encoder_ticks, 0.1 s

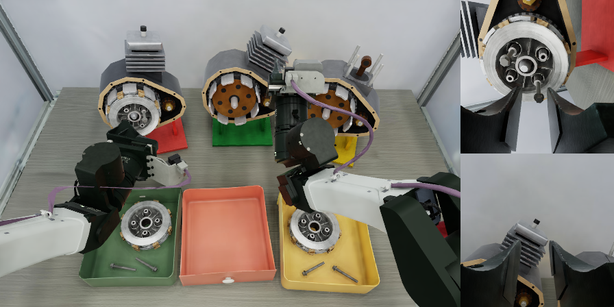R joints 29 115 69 77 27 -16, 523 -105 308, 89 -1 45, -2 -100 2, 32. L joints -18 94 40 41 -10 92, 461 225 170, 96 -14 -23, -22 9 -97, 30. Camera 4 0 709, 60 1 -80, 2 -100 0
2382,3356,2831,2925,2352,1861,32,1839,3118,2506,2512,1939,3093,30

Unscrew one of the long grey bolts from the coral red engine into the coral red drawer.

2363,3362,2820,2857,2403,1836,32,1817,3126,2527,2485,1863,3095,30
